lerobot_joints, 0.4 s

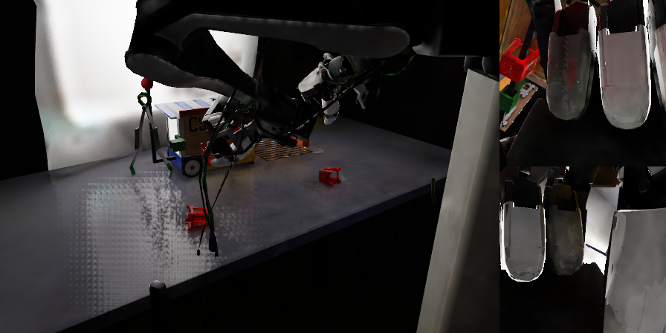R joints -26 -61 42 -86 -68 23, 431 -219 108, 15 10 -98, -98 17 -13, 14, tips 41 90 66, 42 50 71, 27 74 5, 41 73 -7, 56 69 -19. L joints 42 -78 40 117 85 -13, 408 145 100, 33 6 -94, 91 -31 29, 32, tips 34 -102 74, 36 -44 77, 19 -74 13, 33 -75 -2, 47 -74 -14. Camera -288 583 412, 73 -56 -38, -61 -79 0
{"right_j1.pos": -26.5, "right_j2.pos": -60.8, "right_j3.pos": 42.3, "right_j4.pos": -85.7, "right_j5.pos": -67.6, "right_j6.pos": 23.1, "right_grip.pos": 14, "right_thumb_x.pos": 41.1, "right_thumb_y.pos": 90.3, "right_thumb_z.pos": 66.2, "right_index_x.pos": 42.4, "right_index_y.pos": 49.8, "right_index_z.pos": 70.9, "right_middle_x.pos": 27.0, "right_middle_y.pos": 73.9, "right_middle_z.pos": 4.6, "right_ring_x.pos": 41.4, "right_ring_y.pos": 72.6, "right_ring_z.pos": -7.1, "right_little_x.pos": 56.3, "right_little_y.pos": 69.0, "right_little_z.pos": -18.9, "left_j1.pos": 41.9, "left_j2.pos": -77.5, "left_j3.pos": 40.0, "left_j4.pos": 117.4, "left_j5.pos": 85.5, "left_j6.pos": -12.7, "left_grip.pos": 34, "left_thumb_x.pos": 34.1, "left_thumb_y.pos": -101.8, "left_thumb_z.pos": 73.9, "left_index_x.pos": 36.5, "left_index_y.pos": -43.9, "left_index_z.pos": 76.9, "left_middle_x.pos": 19.2, "left_middle_y.pos": -73.9, "left_middle_z.pos": 13.0, "left_ring_x.pos": 32.6, "left_ring_y.pos": -75.1, "left_ring_z.pos": -2.5, "left_little_x.pos": 46.8, "left_little_y.pos": -74.4, "left_little_z.pos": -14.4}

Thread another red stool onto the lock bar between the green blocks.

{"right_j1.pos": -26.5, "right_j2.pos": -60.8, "right_j3.pos": 42.3, "right_j4.pos": -85.7, "right_j5.pos": -67.6, "right_j6.pos": 23.1, "right_grip.pos": 0, "right_thumb_x.pos": 41.2, "right_thumb_y.pos": 90.6, "right_thumb_z.pos": 66.2, "right_index_x.pos": 42.4, "right_index_y.pos": 49.7, "right_index_z.pos": 70.9, "right_middle_x.pos": 27.0, "right_middle_y.pos": 73.9, "right_middle_z.pos": 4.7, "right_ring_x.pos": 41.3, "right_ring_y.pos": 72.6, "right_ring_z.pos": -7.2, "right_little_x.pos": 56.3, "right_little_y.pos": 69.0, "right_little_z.pos": -18.9, "left_j1.pos": 34.9, "left_j2.pos": -87.4, "left_j3.pos": 51.9, "left_j4.pos": 113.3, "left_j5.pos": 91.0, "left_j6.pos": -11.7, "left_grip.pos": 0, "left_thumb_x.pos": 34.1, "left_thumb_y.pos": -101.9, "left_thumb_z.pos": 73.9, "left_index_x.pos": 36.5, "left_index_y.pos": -43.9, "left_index_z.pos": 76.9, "left_middle_x.pos": 19.2, "left_middle_y.pos": -73.9, "left_middle_z.pos": 13.0, "left_ring_x.pos": 32.6, "left_ring_y.pos": -75.1, "left_ring_z.pos": -2.5, "left_little_x.pos": 46.8, "left_little_y.pos": -74.4, "left_little_z.pos": -14.4}
